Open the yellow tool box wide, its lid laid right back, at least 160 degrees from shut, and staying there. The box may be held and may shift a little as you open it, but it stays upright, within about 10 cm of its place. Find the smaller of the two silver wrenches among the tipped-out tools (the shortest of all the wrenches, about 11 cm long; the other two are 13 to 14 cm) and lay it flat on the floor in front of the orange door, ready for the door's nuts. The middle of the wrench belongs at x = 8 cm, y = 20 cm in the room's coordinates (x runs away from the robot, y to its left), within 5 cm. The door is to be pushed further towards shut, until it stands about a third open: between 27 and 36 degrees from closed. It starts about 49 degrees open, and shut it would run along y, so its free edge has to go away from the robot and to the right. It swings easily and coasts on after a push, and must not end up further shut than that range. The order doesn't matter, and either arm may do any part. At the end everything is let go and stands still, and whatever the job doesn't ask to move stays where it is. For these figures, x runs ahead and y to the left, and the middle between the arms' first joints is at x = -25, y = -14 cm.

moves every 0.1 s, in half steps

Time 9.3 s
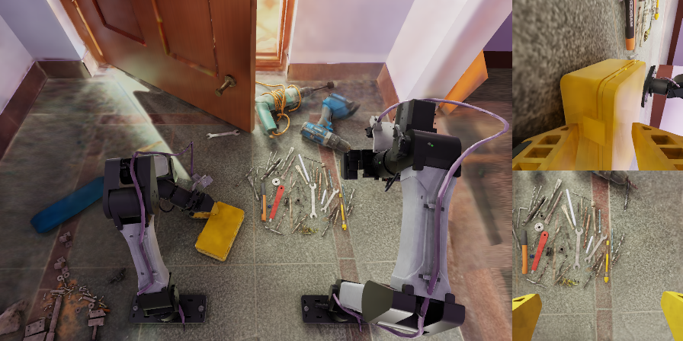C558 R572647341500590544600500501094 L475711339584549475546413485043

L510494513508496501500
L507494512508496501500
L502496513508498501500
L501496512508498501500
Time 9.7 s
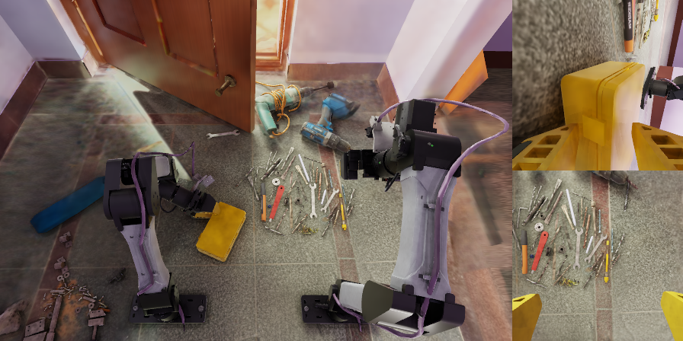C558 R572647341500590544600500501094 L476711339584549476546413485043

L500496513507498500500
L500496513507498500478
L501496512506498501478
L500496510506498501489
